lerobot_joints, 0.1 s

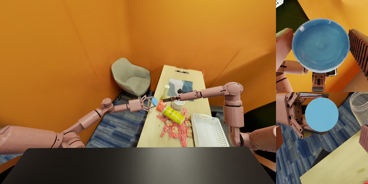R joints -83 73 117 -122 77 100 3, 436 -192 312, 28 74 -61, 53 -65 -55, 81. L joints -108 -114 108 -64 -90 39 -45, 466 -123 255, 22 -98 0, 80 18 57, 61. Torso joints 188. Base. Camera 60 0 795, 69 0 -73, -1 -100 0
{"right_j1.pos": -83.4, "right_j2.pos": 72.5, "right_j3.pos": 117.0, "right_j4.pos": -121.9, "right_j5.pos": 76.8, "right_j6.pos": 100.2, "right_j7.pos": 3.3, "right_grip.pos": 100, "left_j1.pos": -107.9, "left_j2.pos": -113.7, "left_j3.pos": 107.8, "left_j4.pos": -63.7, "left_j5.pos": -90.1, "left_j6.pos": 39.3, "left_j7.pos": -44.6, "left_grip.pos": 75, "t1.pos": 188.3, "forward.pos": 0.0, "left.pos": 0.0, "turn_left.pos": 0.0}

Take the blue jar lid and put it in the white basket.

{"right_j1.pos": -83.4, "right_j2.pos": 72.9, "right_j3.pos": 116.3, "right_j4.pos": -121.5, "right_j5.pos": 75.9, "right_j6.pos": 99.6, "right_j7.pos": 2.8, "right_grip.pos": 100, "left_j1.pos": -107.9, "left_j2.pos": -113.7, "left_j3.pos": 107.8, "left_j4.pos": -63.7, "left_j5.pos": -90.1, "left_j6.pos": 39.3, "left_j7.pos": -44.6, "left_grip.pos": 67, "t1.pos": 188.3, "forward.pos": -0.3, "left.pos": 0.0, "turn_left.pos": 0.0}
